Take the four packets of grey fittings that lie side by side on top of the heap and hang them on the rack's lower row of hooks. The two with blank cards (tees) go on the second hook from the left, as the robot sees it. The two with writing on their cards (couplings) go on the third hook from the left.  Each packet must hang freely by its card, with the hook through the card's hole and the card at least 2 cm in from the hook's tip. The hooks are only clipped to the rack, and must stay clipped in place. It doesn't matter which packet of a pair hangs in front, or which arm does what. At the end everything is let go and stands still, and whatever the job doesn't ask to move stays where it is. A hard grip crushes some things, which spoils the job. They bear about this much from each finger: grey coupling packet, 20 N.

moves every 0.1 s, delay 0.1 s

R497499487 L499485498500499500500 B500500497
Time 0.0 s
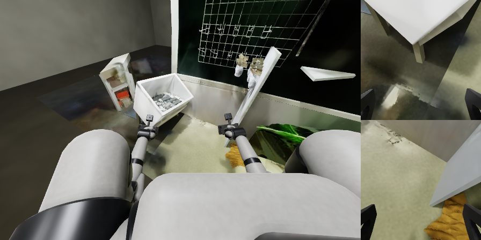C546 R585660384514566574598480500089e574608267 L439663381483567572597523501089e454608266

R495499474 L498471495500498499495
R496503476 L499475497
R497509475 L495478495500497500491
R495502477e492509477 L496477491499495499494
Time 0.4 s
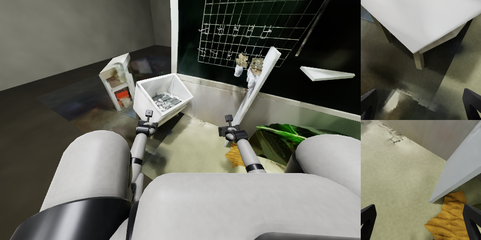C546 R584659378513566574598480500089e574610260 L441652382484566573598521503083e454608264

R494500474e490509473 L496464495501494499500e512505497
R497504481 L497477497501496500500e513505500
R496504481 L501478498501496498493
R496500478 L501477493499494497493
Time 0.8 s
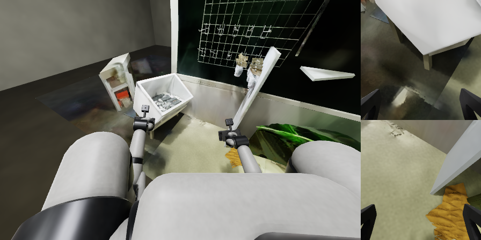C546 R582659370514566574598480500089e573612252 L438641379478565572597522510077e457609264

R496499474 L500464496501492498500
R499504480e492504481 L498474499502494499500
R499504480e490504481 L499474500502495498493e517501508
R496499478 L497470497501493498492e521500511
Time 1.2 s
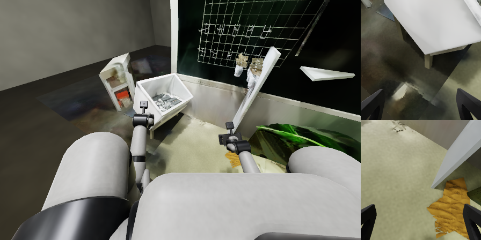C546 R581658362514566574598479500089e572614244 L438631377473566570596520519070e461610265

R493500474 L500462498502492497500
R497504481 L502475501502495498500
R499503480 L498479500502495500491
R498499478 L497482498501495500491
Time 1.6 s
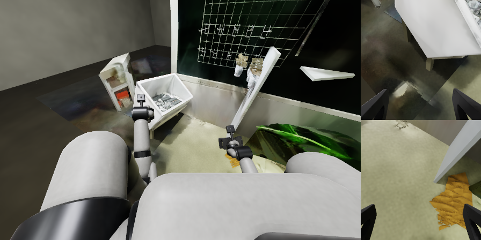C546 R578658355513566574598481500089e570614237 L438620376469565570595516527061e467609269

R497500477 L497481498500495499495
R499504480e491500482 L497483500501496500500
R500501484e492500485 L498489501e511498506
R500500488 L499497501e510499503
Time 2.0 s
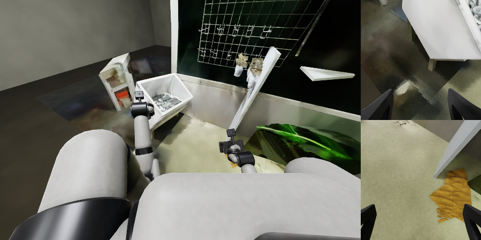C546 R578657348513566574598480501089e569614230 L437615375465565568593516533054e470609271

R498501490 L503501501
R499501490 L504500501
R499499491 L503500502
R500500491 L503500502
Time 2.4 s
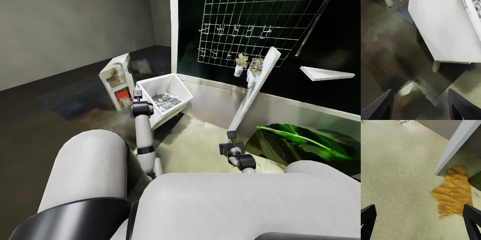C546 R577657344513566574598480500089e567614226 L435614375463564567592517535054e472608272

R501500491 L503501501
R501500493
R501500497
hold
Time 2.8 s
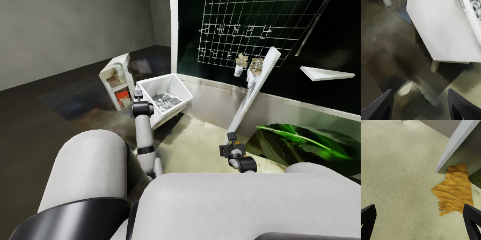C546 R576657341513567573598481500089e567613224 L436614375464564568593516534054e472608272

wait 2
B503503495
B507506490
B511510485
B514512483
B515513483
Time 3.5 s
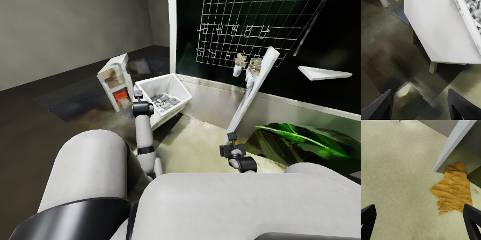C545 R582652343514567573598480500089e572608226 L442609378464564568593516533054e477603275

B515513483
B515513483
B514513482
B514513482
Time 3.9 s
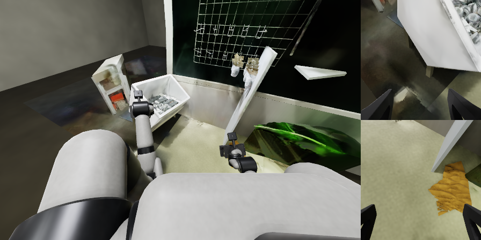C545 R581648342514567573598480500089e571604225 L441605377464564568593516533054e476600274

B514513482
B515513482
B515513483
B515513483
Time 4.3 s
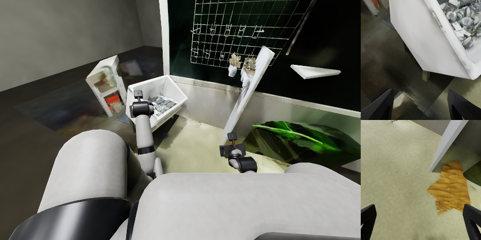C546 R578653340515567573598480498089e567609223 L439610377465564568593516532054e473605273

B515513483
B515513483
B515513483
B515513483
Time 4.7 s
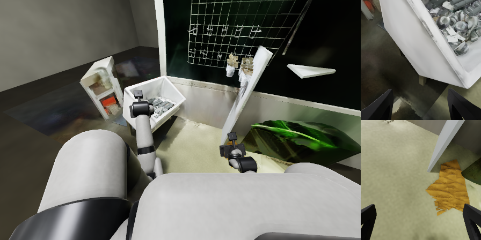C545 R575658343514567573598480499089e564614225 L435615378465564568593516533054e470609275

B514513482
B514513482
B514513482
B515513483
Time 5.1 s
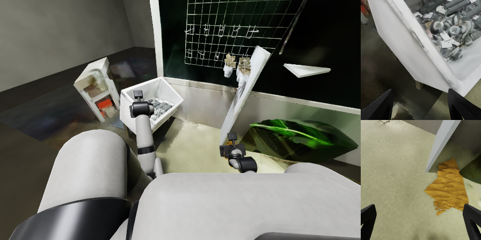C546 R577654347514567573598480500089e567610230 L437611382464564568593516533054e472605279

B515513483
B515513483
B515513483
B514513482
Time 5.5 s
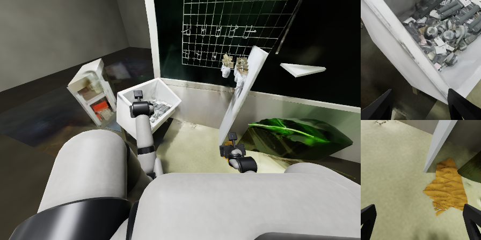C546 R580653341514567573598480499089e569609223 L440610377465564568593516532054e474604273

B514513482
B514513482
B515513483
B515513483
